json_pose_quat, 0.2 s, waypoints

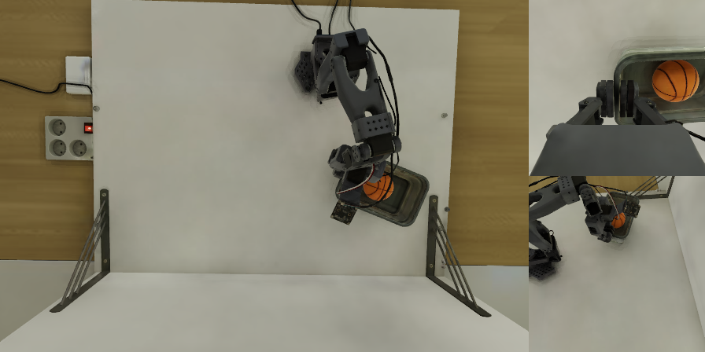R 192 42 83, 24 2 -97, 36 93 11, 7. Camera 163 -131 726, 6 2 -100, -2 100 2
{"arm": {"position": [0.192, 0.042, 0.083], "rotation": [0.117, 0.187, 0.975, 0.032], "gripper": 0.007}}

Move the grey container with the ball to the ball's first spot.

{"arm": {"position": [0.203, -0.019, 0.084], "rotation": [0.121, 0.320, 0.939, 0.016], "gripper": 0.000}}
